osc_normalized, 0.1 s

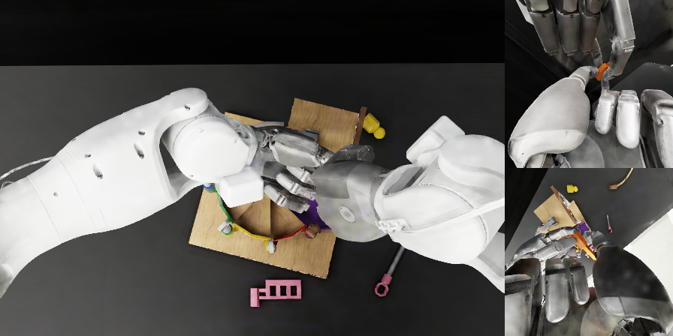R 380 -101 337, 44 -22 -87, -5 -97 23, 30, tips -49 -75 196, -46 -114 196, -26 -77 96, -8 -80 90, 10 -86 79. L 392 -102 331, -42 -87 23, -5 -23 -97, 14, tips -44 84 191, -43 105 191, -25 79 99, -6 81 93, 14 87 84. Camera 260 33 1030, 20 0 -98, 2 -100 0

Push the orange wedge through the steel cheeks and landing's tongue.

[0.005, -0.002, -0.009, 0.000, 0.000, 0.000, 0.37, 0.000, 0.000, 0.000, 0.000, 0.000, 0.000, 0.000, 0.000, 0.000, 0.000, 0.000, 0.000, 0.000, 0.000, 0.000, 0.000, 0.000, 0.000, 0.000, 0.000, 0.000, 1.00, 0.000, 0.000, 0.000, 0.000, 0.000, 0.000, 0.000, 0.000, 0.000, 0.000, 0.000, 0.000, 0.000, 0.000, 0.000]
